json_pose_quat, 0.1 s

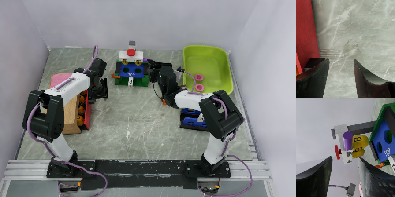R 460 -41 195, 96 20 -20, -21 2 -98, 45. L 332 208 77, 33 3 -94, 11 -99 1, 44. Camera -178 0 946, 51 -3 -86, -1 -100 4
{"right": {"position": [0.460, -0.041, 0.195], "rotation": [0.503, -0.586, 0.507, -0.383], "gripper": 0.045}, "left": {"position": [0.332, 0.208, 0.077], "rotation": [0.006, -0.984, -0.054, -0.168], "gripper": 0.044}}

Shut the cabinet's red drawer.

{"right": {"position": [0.453, -0.043, 0.190], "rotation": [0.498, -0.594, 0.505, -0.380]}, "left": {"position": [0.322, 0.234, 0.078], "rotation": [0.008, -0.986, -0.031, -0.167]}}
